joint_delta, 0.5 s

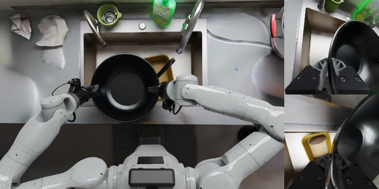R joints 2 -38 -7 -126 -5 -14 60, 318 -27 288, 5 38 -92, 5 92 38, 6. L joints 61 19 -45 -132 -132 32 17, 330 254 283, 40 -37 -84, -5 -92 38, 7. Camera 286 3 1243, 1 4 -100, 0 -100 -4

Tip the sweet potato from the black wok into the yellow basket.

R477382524514507568513494 L488641602518574475318493
